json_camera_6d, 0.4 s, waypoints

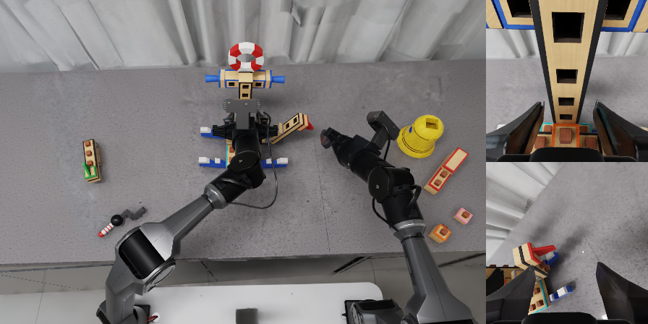R 221 -46 828, -21 -36 91, 73 57 39, 69. L 6 -120 882, 0 -59 81, 100 0 0, 57. Camera 888, -2 -42 -91
{"right": {"position": [0.221, -0.046, 0.828], "rotation": [0.657, -0.740, -0.144, 0.726, 0.568, 0.388], "gripper": 0.069}, "left": {"position": [0.006, -0.120, 0.882], "rotation": [0.003, -0.808, -0.589, 1.000, 0.001, 0.004], "gripper": 0.057}}

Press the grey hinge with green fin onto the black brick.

{"right": {"position": [0.221, -0.046, 0.828], "rotation": [0.663, -0.734, -0.147, 0.721, 0.572, 0.392], "gripper": 0.070}, "left": {"position": [0.004, -0.118, 0.892], "rotation": [0.019, -0.817, -0.577, 1.000, 0.013, 0.015], "gripper": 0.069}}
